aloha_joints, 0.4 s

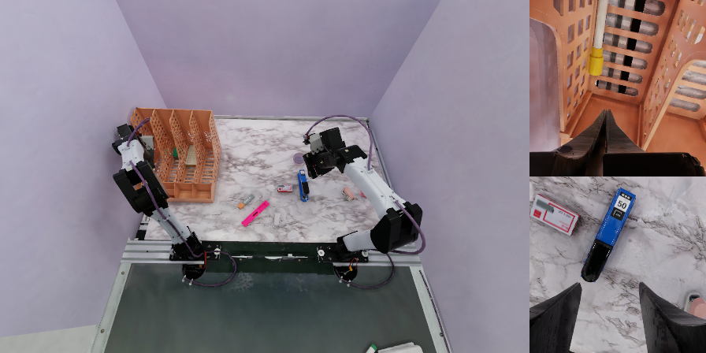R joints 21 79 72 -50 -5 -9, 298 -183 171, 45 26 -85, 51 -86 0, 51. L joints 32 107 87 -49 -1 25, 329 543 93, 28 21 -94, 17 -97 -17, 0. Camera -180 34 939, 50 -1 -86, 1 -100 2
[0.567, 1.874, 1.524, -0.859, -0.021, 0.443, 0.00, 0.358, 1.383, 1.249, -0.881, -0.093, -0.150, 0.59]

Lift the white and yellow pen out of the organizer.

[0.564, 1.917, 1.472, -0.691, -0.064, 0.569, 0.00, 0.358, 1.383, 1.249, -0.881, -0.093, -0.150, 0.60]
